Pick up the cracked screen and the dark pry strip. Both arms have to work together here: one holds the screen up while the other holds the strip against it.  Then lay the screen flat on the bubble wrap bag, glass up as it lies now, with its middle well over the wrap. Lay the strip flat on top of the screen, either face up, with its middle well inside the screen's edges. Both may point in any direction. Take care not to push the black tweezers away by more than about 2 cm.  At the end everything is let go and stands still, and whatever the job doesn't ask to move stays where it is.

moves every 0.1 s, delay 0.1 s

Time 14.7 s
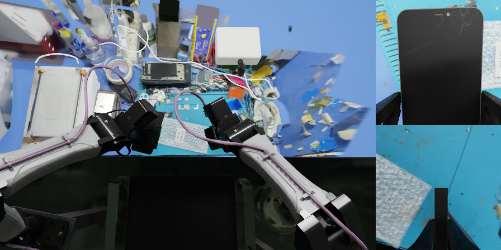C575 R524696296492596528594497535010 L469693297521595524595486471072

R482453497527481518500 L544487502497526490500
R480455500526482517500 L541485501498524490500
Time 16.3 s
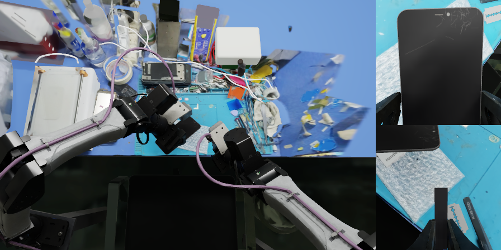C575 R520693287464581546579500561010 L490694294544590495562465429072

R485472511509496507500 L509484504502502495500
R485473511509496507500 L509484504502501496500
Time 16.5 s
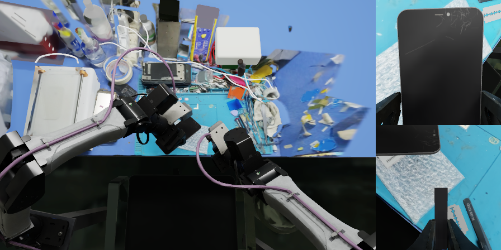C575 R520693288464581547579500561010 L491694294544589494561465429072

R487474510508496506500 L509484504502501496500
R489476508507497505500 L508485504502501496500
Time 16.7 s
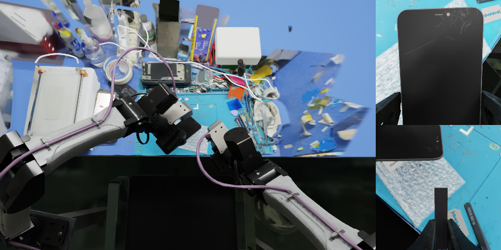C575 R519692288462579548578501562010 L491693295545589494561465429072

R492479506505498504500 L506489502502501497500
R494483506504499503500 L503494500
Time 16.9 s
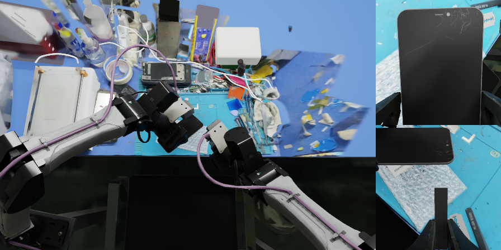C575 R518690289459577549577501563010 L492691295547588495560464428072

R497490504503500502500 L502495500
R500497502 L502495500
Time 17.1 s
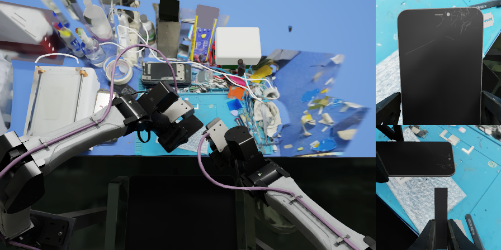C575 R516687290457575550577501564010 L492691295547588495559464428072

R502502499 L502495500
R502503499 L501495500
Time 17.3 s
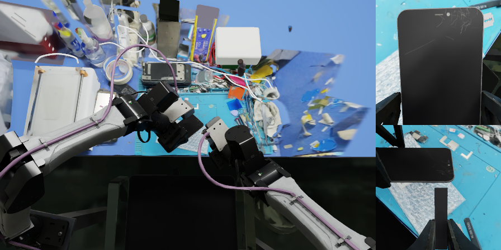C575 R516686290457574551577500564010 L492691295547588495559464428072

R502503498 L501495500
R502503498 L501495500
R502503499 L501496500
R502503499 L501496501
R502503499 L501496501
R502503499 L501496501
R502503499 L501497501
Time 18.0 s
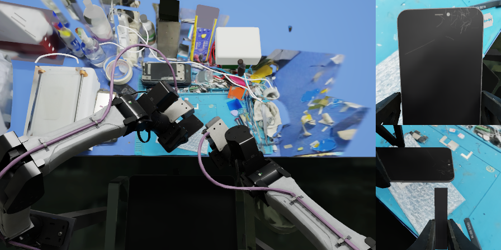C575 R516686290457574551577500564010 L493691295547588495559464428072

R502503499 L501498501
R502503499
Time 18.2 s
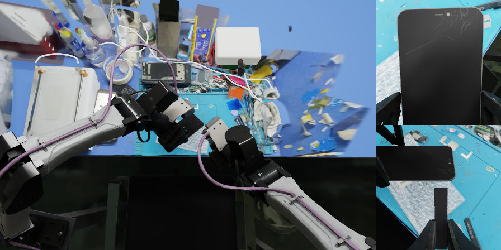C575 R516686290457574551577500564010 L493690295547588495559464428072

R502503499
R501502499
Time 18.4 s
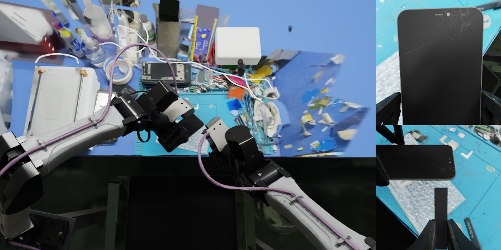C575 R516686290457574551577500564010 L493690295547588495559464428072

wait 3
R495498505
R490495511
R490494511
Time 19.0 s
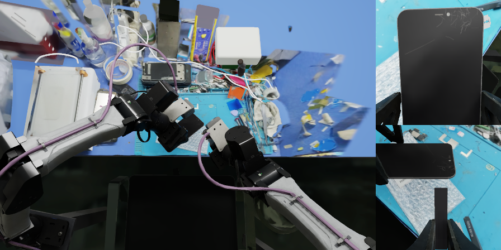C575 R516686290457575551577500564010 L493690296547588495559464428072

R487497514
R488505511
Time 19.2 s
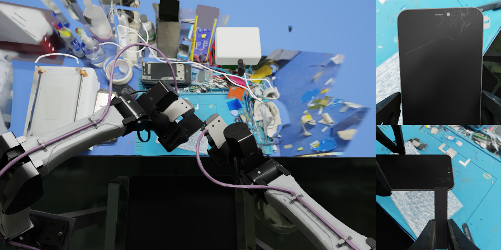C575 R515683293457573553577500564010 L493690296548588496559464428072

R490511509496500498500
R493514506496500498500
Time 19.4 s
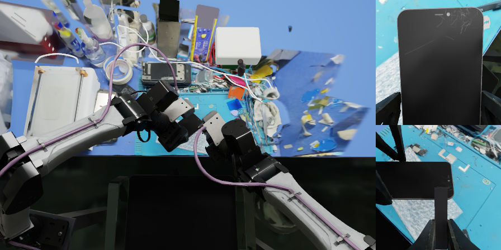C575 R513682294457573553577499564010 L493690296548588496559464428072

R495514504497500499500
R496516503
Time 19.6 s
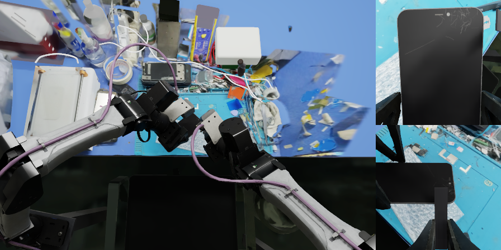C575 R513683295457574552577500564010 L493690296548588496559464428072

R496514502
R496514503
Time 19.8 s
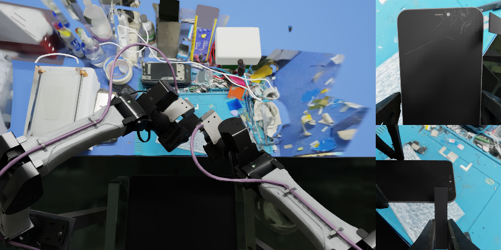C575 R513685295457575551577500564010 L493690296548588496559464428072

R495514504
R495513504
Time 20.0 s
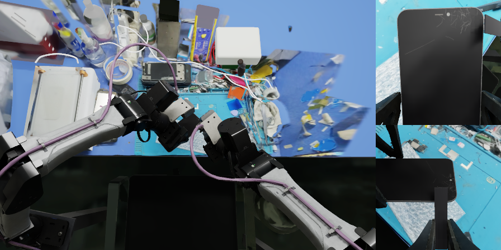C575 R513685295457575551577500564010 L493690296548588496559464428072

R496513503
R496512502
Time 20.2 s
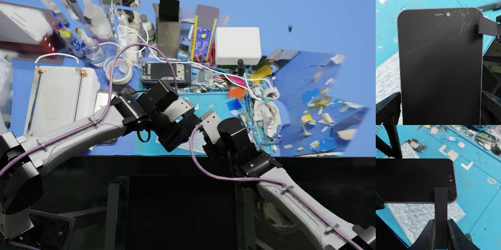C575 R512686295457575551577500564010 L493690296548588496559464428072

R496510502
R496511502
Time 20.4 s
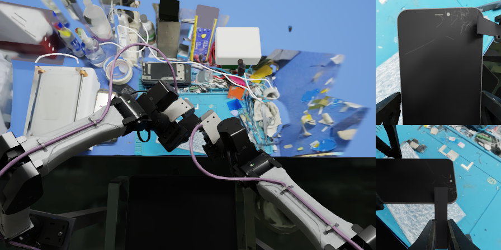C575 R512686295457574551577500564010 L493690296548588496559464428072

R497511501
R497512501
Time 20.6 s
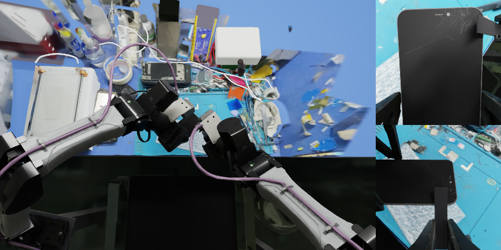C575 R512686296457574552577500564010 L493690296548588496559464428072

R497511501
R497511501
R497510500
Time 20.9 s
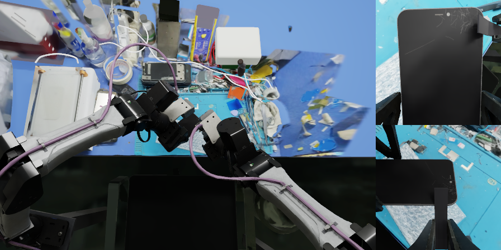C575 R512687296457574552577500564010 L493690296547588496559465428072

R498506500
R498501500
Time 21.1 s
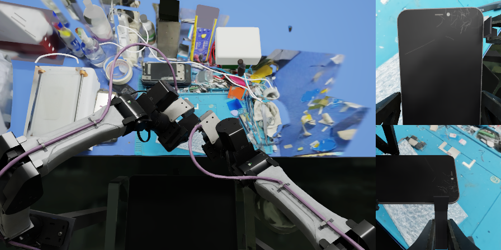C575 R512689296458575551577500564010 L493690296547588496559465428072

R498498501
R499498501
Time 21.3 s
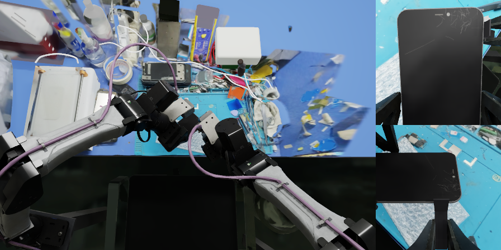C575 R512690295458575550577500564010 L493690296547588496559465428072

R499497501
R499498501
R499498501
R499498501
R499498501
R499498501
R499498501
R499498501
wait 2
